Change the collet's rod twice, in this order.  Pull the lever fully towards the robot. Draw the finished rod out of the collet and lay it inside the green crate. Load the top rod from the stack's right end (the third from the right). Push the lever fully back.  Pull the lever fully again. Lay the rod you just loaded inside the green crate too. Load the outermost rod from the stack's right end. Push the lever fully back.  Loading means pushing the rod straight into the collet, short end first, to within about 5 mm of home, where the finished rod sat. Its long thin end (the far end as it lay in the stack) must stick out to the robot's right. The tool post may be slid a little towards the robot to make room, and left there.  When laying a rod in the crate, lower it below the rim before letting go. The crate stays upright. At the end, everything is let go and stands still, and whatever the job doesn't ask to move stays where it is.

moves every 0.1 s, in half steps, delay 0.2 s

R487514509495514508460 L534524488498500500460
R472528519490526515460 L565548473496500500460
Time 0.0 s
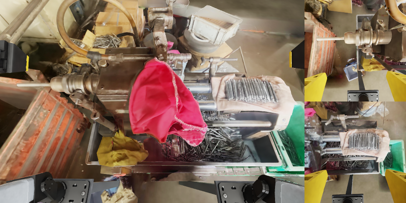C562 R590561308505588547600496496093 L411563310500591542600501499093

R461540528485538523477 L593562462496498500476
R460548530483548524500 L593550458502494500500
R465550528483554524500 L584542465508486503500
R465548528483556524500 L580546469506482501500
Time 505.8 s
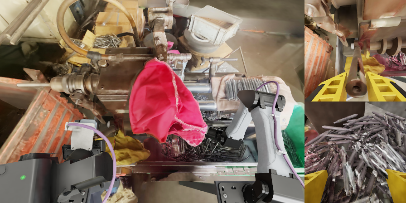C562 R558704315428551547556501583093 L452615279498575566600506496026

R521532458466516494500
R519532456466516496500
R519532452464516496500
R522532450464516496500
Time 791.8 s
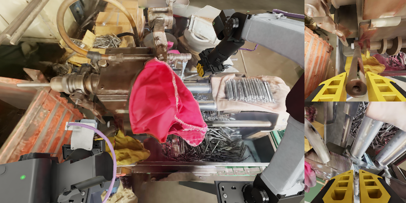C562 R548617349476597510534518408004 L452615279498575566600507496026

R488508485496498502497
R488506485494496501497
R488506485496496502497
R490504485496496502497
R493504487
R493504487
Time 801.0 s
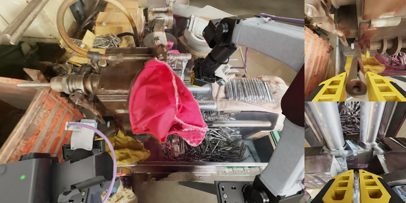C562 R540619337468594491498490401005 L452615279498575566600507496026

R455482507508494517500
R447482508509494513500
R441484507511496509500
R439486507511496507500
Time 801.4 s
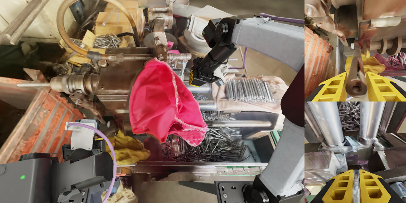C562 R536618337463593491499490400005 L452615279498575566600507496026

R441488507509498505500
R449488506510498503500
R451488505510498503500
R455488505510498503500
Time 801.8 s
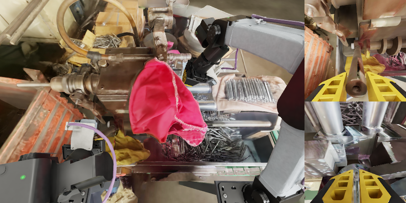C562 R530618337462592493500493400005 L452615279498575566600507496026

R459488506510496503500
R471492505508498501500
R477494504506498499500
R483496504506498497500
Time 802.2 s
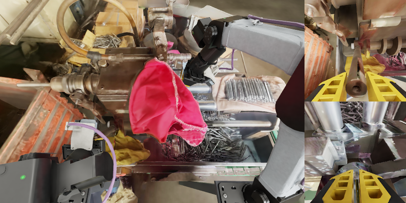C562 R528618337462592494499493400005 L452615279498575566600507496026

R489498505504500496500
R494500503505500494500
R500504504503500492500
R500504504503500492500
R500504504503500492500
R498504504503500492500
R498504504503500492500
R500504504503500492500
R500502504503500492500
R500504504503500492500
R500504504503500492500
R500504504503500492500
R500504504503500492500
R500504504503500492500
R500502504503500492500
R500502504503500494500
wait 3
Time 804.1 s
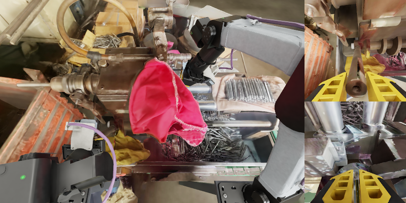C562 R528618337465593495499494400005 L452615279498575566600507496026

hold
R502500502500500500514 L499494510493494493490
R504500502500502502512 L500488520485492488490
R506500503500502502507 L502482534475494489490
R511500505 L503480543473496491490
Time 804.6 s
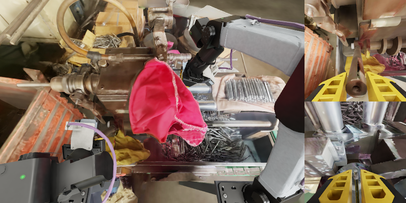C562 R528618337465594495499494400013 L452615279498576565600506496026

R511500505 L503480547475498493490
R511500505 L503482549476498497490
R511500505 L503486545480498498490
R509500505 L503488543482498498490
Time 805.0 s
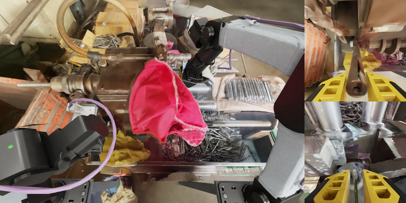C562 R527618336465594495499494400017 L452612286499587548600502498025

R516484504504500500500 L502492536486498498490
R522466504506500499500 L502494532488498497490
R534450506511500495500 L503496528490498497490
R540438504515500494500 L503498525492498497490
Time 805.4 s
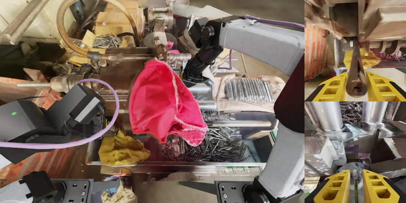C562 R528617337465594495499494400017 L452610292499592538600502497025

R536448506515498494500 L502500518
R538458506513498493500 L502500516498496498490
R539468508511498491500 L502500516498496498490
R535480508509498491500 L502500516
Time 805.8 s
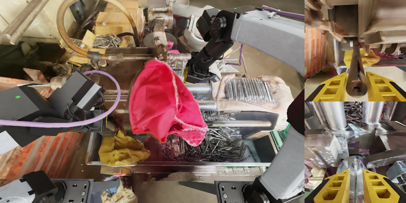C562 R531609336464593500497499400017 L452610294499594534600502497025

R529484509509498491500 L502500516498496498490
R523488509509498493500 L502500518496496498490
R515498508505498494500 L502502516
R511506509 L502502516
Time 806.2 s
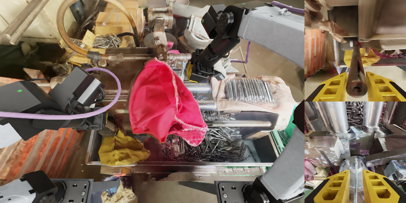C562 R534608337466594501497500400017 L452610295499595531600502497025

R509512509502498496500 L502502516506498499490
R507518509 L502502514506498499490
R505522509500498498500 L502502514506498499490
R503528510 L502502514506498499490
R503530510 L502502514508498499490
R505530511 L502502514506498499490
R505530509 L502502514506498499490
R505530509 L502502514506498499490
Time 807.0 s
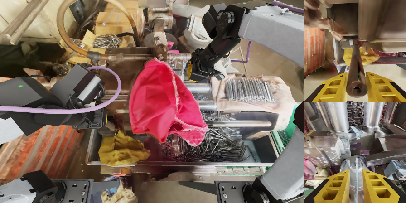C562 R534607337466594502497501400017 L452610295499596528600501497025

R505530507 L502502514506498499490
R505530507 L502502514506498499490
R507530507 L502502514506498499490
R507530507 L502502514506498499490
R507530507 L502502514506498499490
R505530507 L502502514506498499490
R505530507 L502502514506498499490
R505528507 L502502514506498499490
R505526507 L502502514506498499490
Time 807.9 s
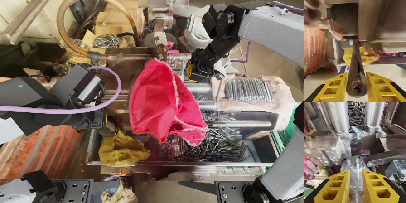C562 R534608337465594502497501400017 L452610295499596528600501497025

R506526505 L502500514506498499490
R506526505 L502502514506498499490
R506526505 L502502514506498499490
R506526505 L502502514506498499490
R506526505 L502502514506498499490
R506524505 L502502514506498499490
R506520503 L502502514506498499490
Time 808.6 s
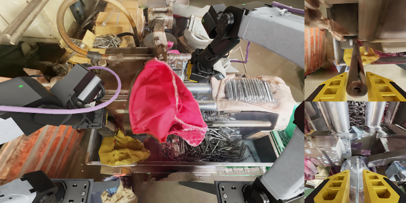C562 R534608338465594502497501400017 L452610295499596528600501497025

R504510502 L502502514506498499490
R504504502 L502502514506498499490
R504504502 L502502514506498499490
R504502502 L502502514506498499490
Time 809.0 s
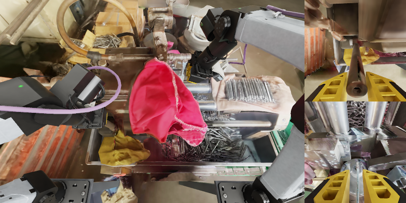C562 R534610338466594501497500400017 L452610295499596528600501497025

R504502502 L502502514506498499490
R504504502 L502502514506498499490
R504502502 L502502514506498499490
R504502502 L502502514506498499490
R504504502 L502502514506498499490
R504502502 L502502514506498499490
R504502502 L502502514506498499490
R530486497 L502502514506498499540
R557470494 L502502514506498499540
R580454489 L501502512506494499532
R589438482 L494502501502490500500
R583420475 L490462481498490500500
R579404475504494500500 L488420462496490502500
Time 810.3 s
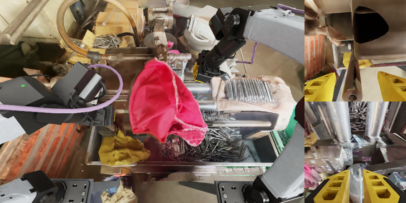C562 R544611338467594500495498400017 L454609298501594533600501494064

R551414477506494501500 L488382448494490501500
R525432479504494502500 L481366434494488501500
R502452478502494502500 L472414430487488505500
R494458481502494502500 L463464435485486506500
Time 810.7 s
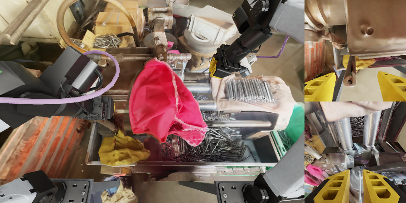C562 R555604338468595501494499400017 L456596299503593537600499493064

R495460487504496502500 L462504445481484510500
R495460489506496503500 L469508454485486506500
R495460491506498503500 L476504461487486505500
R495460491506498503500 L478502465490488503500
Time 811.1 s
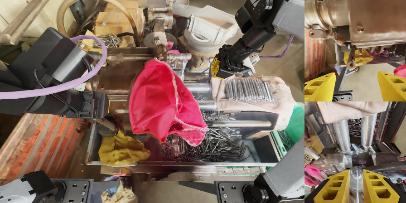C562 R555604337468595499496497400017 L455588295502594535600500493064

R495460491506498503500 L480502466490488503500
R495460491506498503500 L479502468492488503500
R495460491506498503500 L481502468492488501500
R495460491506498503500 L481502468492488501500
